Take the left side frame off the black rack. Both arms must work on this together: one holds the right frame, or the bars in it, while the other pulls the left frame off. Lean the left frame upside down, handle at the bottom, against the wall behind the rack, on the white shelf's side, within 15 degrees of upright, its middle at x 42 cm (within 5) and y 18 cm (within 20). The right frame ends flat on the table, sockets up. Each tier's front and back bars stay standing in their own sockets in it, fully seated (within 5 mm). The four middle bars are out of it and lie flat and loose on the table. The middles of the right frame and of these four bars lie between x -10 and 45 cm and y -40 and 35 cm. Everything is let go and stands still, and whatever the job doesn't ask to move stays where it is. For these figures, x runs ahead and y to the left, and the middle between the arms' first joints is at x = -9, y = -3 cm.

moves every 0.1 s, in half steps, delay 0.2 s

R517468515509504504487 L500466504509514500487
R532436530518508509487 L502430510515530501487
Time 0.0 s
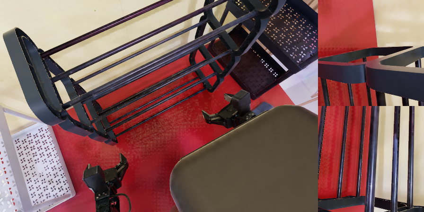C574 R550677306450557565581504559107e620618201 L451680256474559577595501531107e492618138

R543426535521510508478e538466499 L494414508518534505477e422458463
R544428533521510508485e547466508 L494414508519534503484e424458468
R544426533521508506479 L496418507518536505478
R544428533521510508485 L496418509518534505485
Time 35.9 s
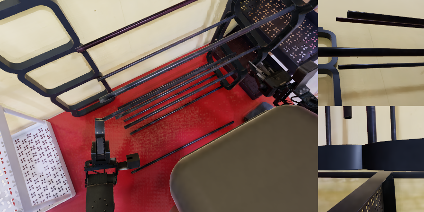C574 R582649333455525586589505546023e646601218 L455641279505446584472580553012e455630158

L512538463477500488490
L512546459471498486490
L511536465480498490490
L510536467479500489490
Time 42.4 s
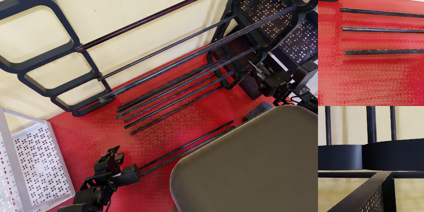C574 R582649333455525586589505546023e646601218 L462685261514576563537555425027e440612148

L473462563506500501500
L482476540
L484466555505500503500
L483452579505500503500
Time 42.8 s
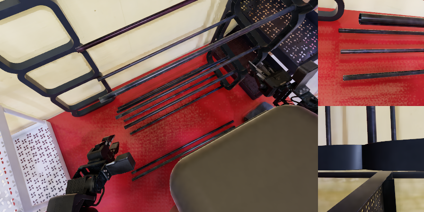C574 R582649333455525586589505546023e646601218 L457679270514574565536558427027e439616154

L501434597509500504500
L525434593507498504500
L528456556
L513480522
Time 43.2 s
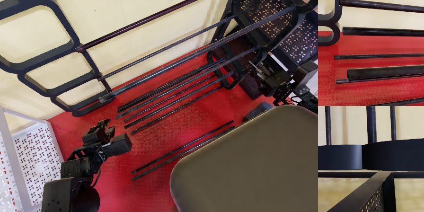C574 R582649333455525586589505546023e646601218 L456670285512573567535560428027e438623163

L501500503
hold
hold
L501504498
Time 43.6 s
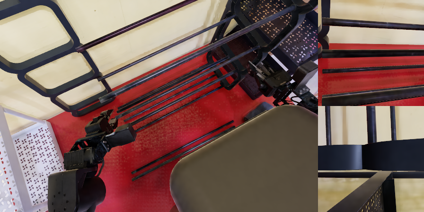C574 R582649333455525586589505546023e646601218 L459666290512572569535561429027e439627169

L501504498
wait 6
L511506510
L524510519
L532510525
L532510525
L521506517501500498473
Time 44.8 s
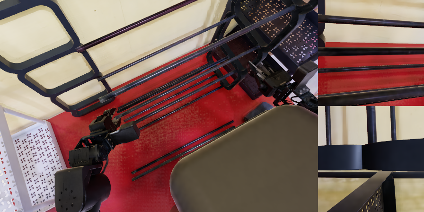C574 R582649333455525586589505546023e646601218 L462668292512572568535561429027e441629172

L510502507501500498473
L497500501500500500484
L495500497500502500489
L484500492500502500489
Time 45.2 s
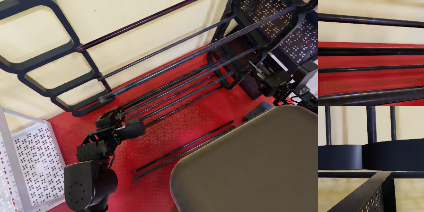C574 R582649333455525586589505546023e646601218 L465669295512572569536561430011e443632175

L475500487499500502489
L470502485
L472502484
L465512467
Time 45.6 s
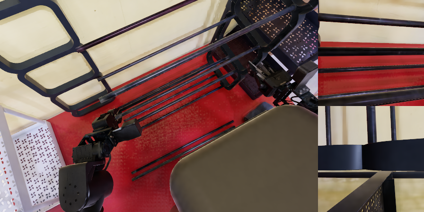C574 R582649333455525586589505546023e646601218 L461669293512572569536561430011e441629171

L457522452498500499490
L466522456
L486528453489500499490
L504534444487500495490
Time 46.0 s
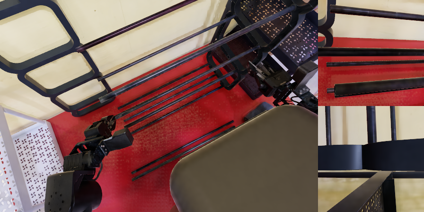C574 R582649333455525586589505546023e646601218 L456672287513572568536561429011e438624165

L509536437486500493490
L505522462491500496490
L510520462492500498490
L518528451491502496490
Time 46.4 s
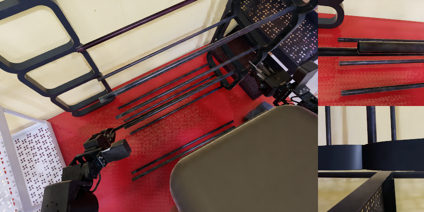C574 R582649333455525586589505546023e646601218 L456678276515577562538553424011e438619159

L523536437487502494490
L513522462490500497490
L516518463493500496490
L525522450491500496490
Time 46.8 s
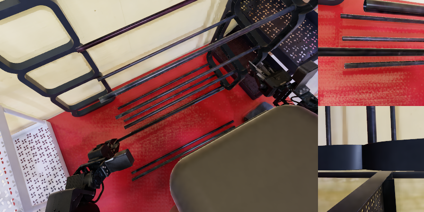C574 R582649333455525586589505546023e646601218 L459685266518581556540546421011e438616154

L530530437487502494490
L517518462493502496490
L516518463495500497490
L522522451493500496490
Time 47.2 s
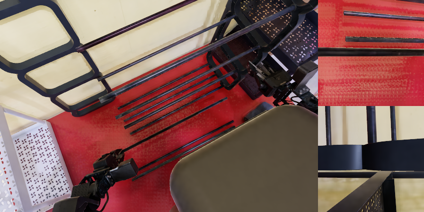C574 R582649333455525586589505546023e646601218 L463689257520584551541540418011e439613151

L531528437489502495490
L519516462493502496490
L519516462493500496490
L525524450492500498490
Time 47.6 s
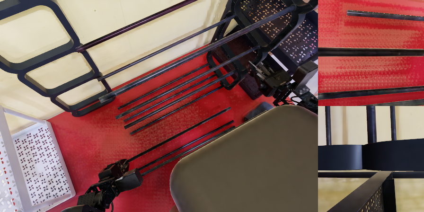C574 R582649333455525586589505546023e646601218 L468694247523586546542534416011e440609147

L531530437488500496490
L522518460493502496490
L517520462493502496490
L522528451491500496490
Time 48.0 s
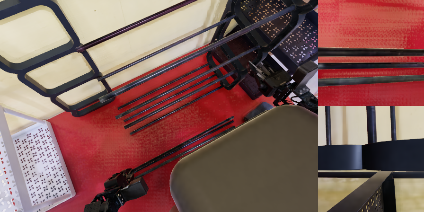C574 R582649333455525586589505546023e646601218 L472698238524588542543529415011e441607144

L526530448491500496490
L522526462495500497490
L516524472495500497490
L513528479
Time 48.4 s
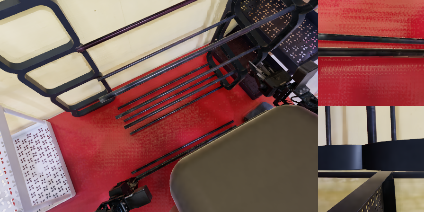C574 R582649333455525586589505546023e646601218 L476703230526589537544524413011e442606142

L510530485497502496490
L504518493498502499514
L500504500500500500508
L501498503500500500506
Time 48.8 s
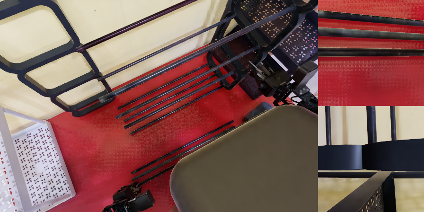C574 R582649333455525586589505546023e646601218 L478709225528590534543520412012e444607142

hold
hold
hold
L495476515501500498508
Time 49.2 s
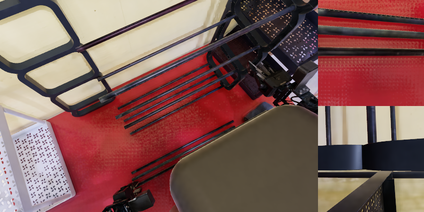C574 R582649333455525586589505546023e646601218 L478709225527590534543520412019e444607142

L487454527499500497508
L472464546498500499507
L463482560498500499500
L458488571498500499500
L470494550
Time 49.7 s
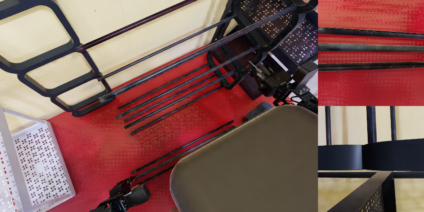C574 R582649333455525586589505546023e646601218 L476703231530590532544517412027e442608144

L473496549500498500500
L470498554495498497500
L460496571496500498500
L472496551
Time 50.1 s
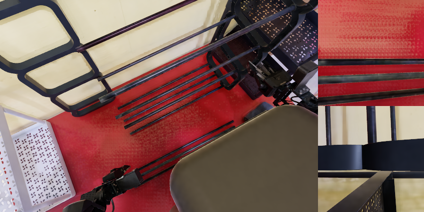C574 R582649333455525586589505546023e646601218 L469702243531591529544513411027e440615151

L473496549501500498500
L470498554497500496500
L459496569496498498500
L473496549
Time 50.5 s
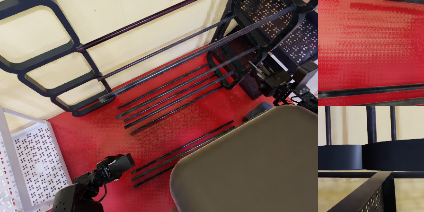C574 R582649333455525586589505546023e646601218 L463702253532591527544511411027e439621159

L475496550
L471498557496500498500
L465496570496500496500
L475496550
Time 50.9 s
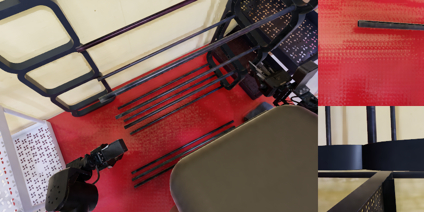C574 R582649333455525586589505546023e646601218 L457702263534591524545507411027e438626169

L481498551
L486502560496500498500
L483500570
L486498554498500499500
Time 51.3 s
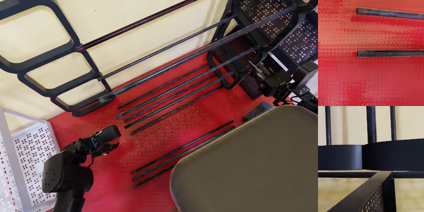C574 R582649333455525586589505546023e646601218 L454702272535591523545505411027e438629178

L503500539
L514504534
L519506530
L515506523
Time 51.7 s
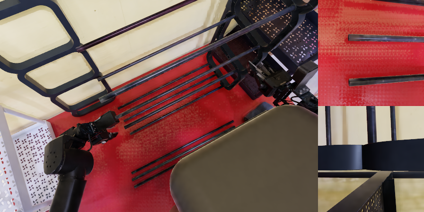C574 R582649333455525586589505546023e646601218 L453702283536591521545503411027e439633189

L511504519
L508502515
L504502513
L505504512
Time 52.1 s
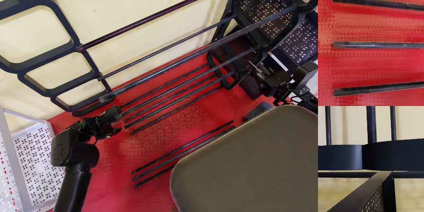C574 R582649333455525586589505546023e646601218 L456703287536591521545503411027e440634193

L505504512
L506502510
L504502509
L502502505
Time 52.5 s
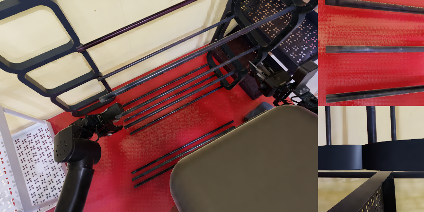C574 R582649333455525586589505546023e646601218 L457704290536591521545503411027e441635195

hold
hold
hold
hold
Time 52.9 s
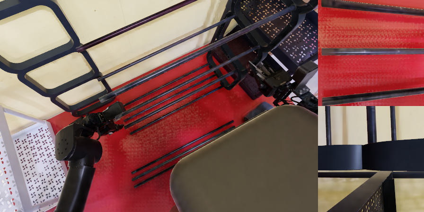C574 R582649333455525586589505546023e646601218 L458704290536591521545503411027e442636197

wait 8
L514508507
L527516513
L536518518
L535518520
L522512513501500498472
L511504505501500498472
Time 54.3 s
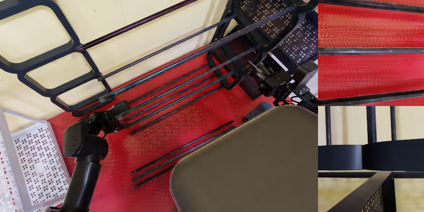C574 R582649333455525586589505546023e646601218 L463707293536591521545503411027e444637199

L496500500500500500484
L492500498500500500490
L484500492500500500490
L473500487500500500490
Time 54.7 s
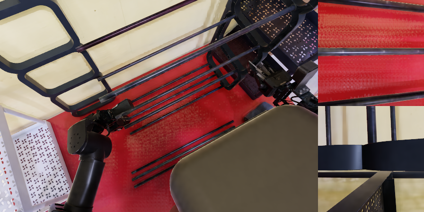C574 R582649333455525586589505546023e646601218 L465708294536591521545503411011e446637200

L468496484
L471492483
L462478474
L450468466
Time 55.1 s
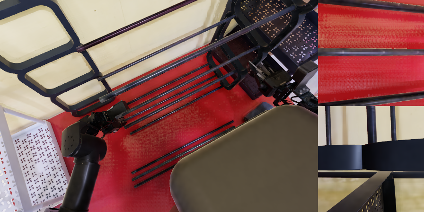C574 R582649333455525586589505546023e646601218 L460708292536591521545503411010e443636198

L450468470
R503498504 L478474455504500502491
R503494504 L499478439505500503491
R502492501 L508484426504500502491
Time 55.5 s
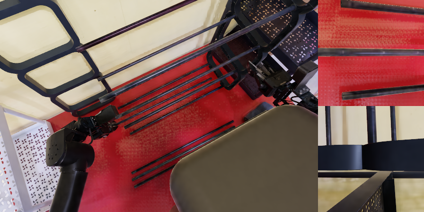C574 R582649333455525586589505546023e646601218 L452702286536591522545504411010e439633191

R502492501 L504490453
R501490503501500498490 L513496453502500501491
R500488504 L524496443505500503490
R500484504 L531498429503500504491
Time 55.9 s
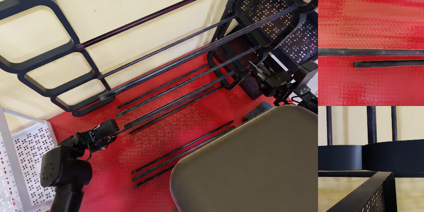C574 R582649333455527586589504545023e646600218 L453699274534590525545508411010e437629177

R500486504 L522500451
R498486504 L522502453502500501490
R497486505 L524502443505500503491
R497486505 L533506429
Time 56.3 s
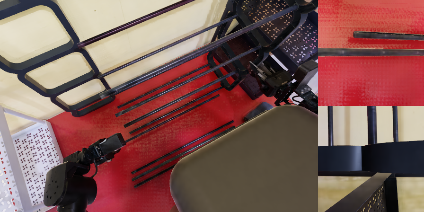C574 R583649333456528585589504545023e647599218 L458699264533591527545510411010e438626168

R497486505 L524504452
R497486505 L523504454502500501491
R497486505 L526504444504500504491
R497486505 L536508429
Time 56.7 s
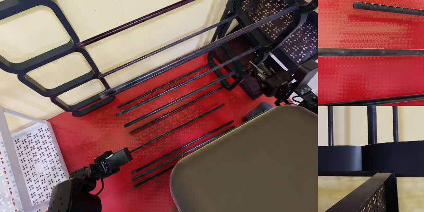C574 R583649332456528585589504545023e647599218 L463700254532590529545513411010e439621159

R497488505 L524504452
R498490504 L523504454502500501491
R498490504 L528504445
R498490504 L539508428502502501491
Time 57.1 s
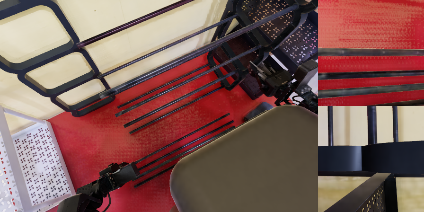C574 R582648333456528585589504545023e647599218 L468701243529590532545516412010e441614150

R498490504 L524504452
R498490504 L525506450
R498492504 L524508452504500502491
R499494502 L530510446
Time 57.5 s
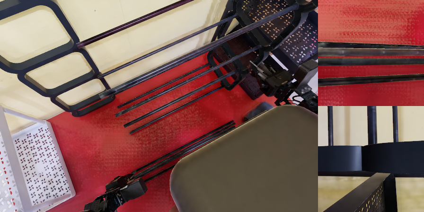C574 R582648333456527585589504545023e647599218 L474702233529590533544518412010e442608145

R499496502 L523508454
L512502477
L508506484502500501491
L508508484
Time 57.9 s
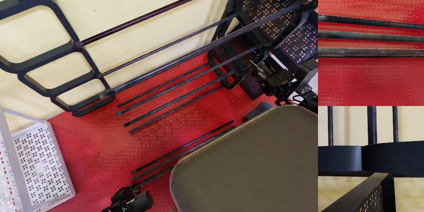C574 R582647333456527586589504545023e647599218 L478704224529590533544519412010e443604141

L511512479
L508506488
L505508494
L504510496
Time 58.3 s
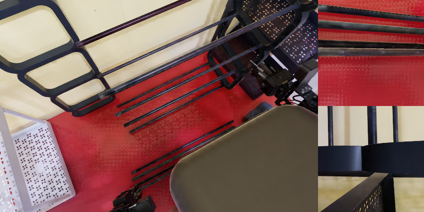C574 R582647333456527586589504545023e647599218 L480706221528590534544520412010e444603140

L504510496
L504510496
L504512496502500501491
L502510496
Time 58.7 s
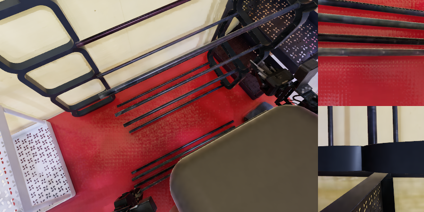C574 R582647333456526586589504545023e647599218 L480708220528590534544520412010e444603140

L501504498500500500514
L502500501500500500510
L502498501500500500507
hold
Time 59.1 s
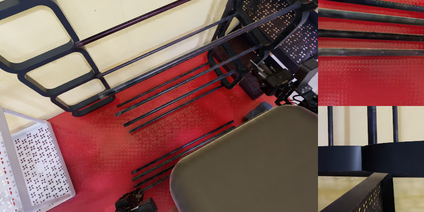C574 R582647333456526586589504545023e647599218 L481709219528590535544520412015e445604139

hold
hold
hold
hold
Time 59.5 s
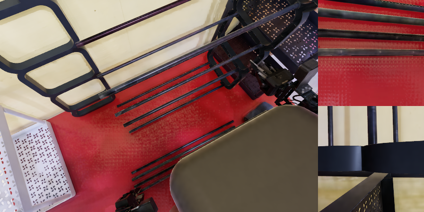C574 R582647333456526586589504545023e647599218 L481709220528590535544520412019e445603139

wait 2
R478492487496500507490 L496472498500500500510
R456482471492500516490 L491444496500500500510
R440490459488498523490 L487434495500502500518
R438502455486500524490 L485436495500502500514
R438506458486500524490 L485438495500500500508
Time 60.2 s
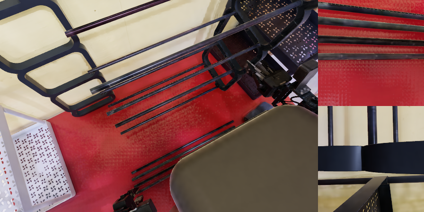C574 R577644330454525585589512545023e646599217 L480702219528590535544520412029e442598139

R437510460487500525490 L484438492500500500512
R437518460487500525490 L484438492500500500511
R439520460488500523490 L484440492500500500508
R439524460486500524490 L490466493
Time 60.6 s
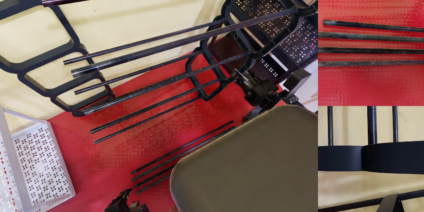C574 R563646321449524583584532543023e642603213 L476687219528590535544521412047e438586137

R440528459485498526490 L496490496
R441526461487498525490e461530476
R442530464486500524490e460532478
R439532465483500525490
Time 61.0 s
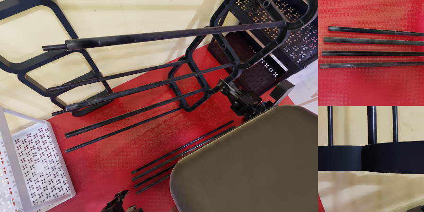C574 R553650314445523581579548540023e637608210 L475683218527590535544521412049e440581135

R445530468487500522490
R444532469485500521490
R442538469481500524490e476530508
R446532473485498521490e487526516 Le513506493
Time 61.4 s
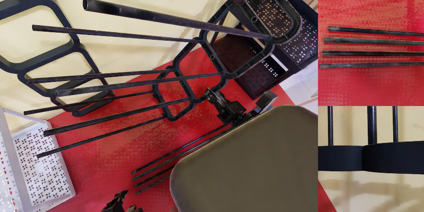C574 R542656308443522579570563533023e630614207 L475683218528590535544521413049e440581135

R446536473483498521490 Le513506493
R446542470480498526490
R454534475485500521490
R458538477484500519490e487524518
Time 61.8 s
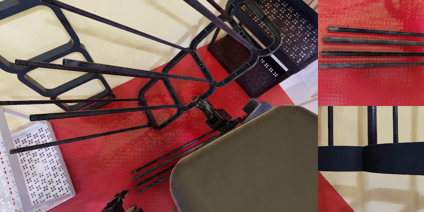C574 R533663303440522577559577524023e625620208 L475683218528589535544521413049e441581134

R454548475478502525490e487528525
R458538477484498519490
R462540478484498519490
R462550478480502526490
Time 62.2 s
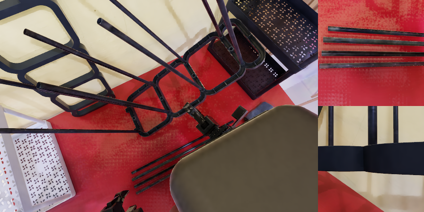C574 R525673299438523575546588510023e620625211 L475683218528590535544521413049e441581134

R468542479485500517490e487522522
R474544480487500516490e494522530 Le512504495
R474556480487500522490 Le513506493
R475554478486500520490
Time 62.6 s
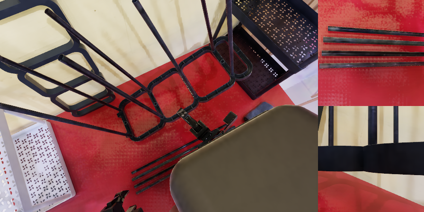C574 R521681297437523574534594500023e616629212 L475683218528590535544520412049e442581134

R480554481486502520490
R486560479486502524490e483522529
R490546484490500515490e495520536
R488532487496498512490
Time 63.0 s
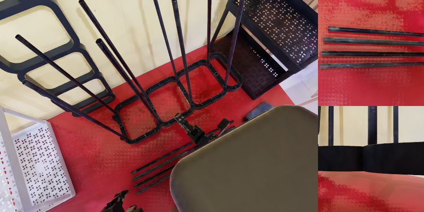C574 R518693294436521574519598488023e612632215 L475683218528590535544521413049e443582133

R490536484493500514490
R493526487494498508514
R493512492e506506523
R496512489490494488505e524500523 Le512504495
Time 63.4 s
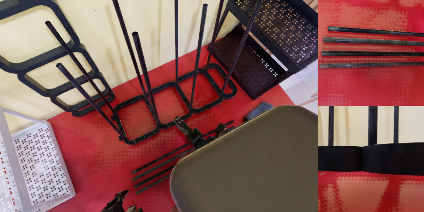C574 R518700293435518574509598483023e611635220 L475683218528590535544521413049e443582133

R491512482481490479500 Le513506493
R491506482479490478500
R493508479478490478500
R495510479477490475505
